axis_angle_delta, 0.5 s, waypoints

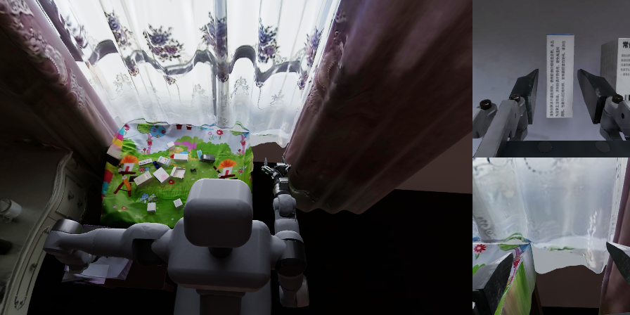R 546 -224 387, 96 12 -25, 12 -99 2, 88. L 97 648 31, 34 -3 -94, -8 -100 0, 39. Camera -173 -36 1621, 50 1 -87, 6 -100 2

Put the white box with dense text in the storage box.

left position: 0.1 -0.2 7.1; rotation: -0.04 -0.41 -0.91 0.1; gripper: 3.9
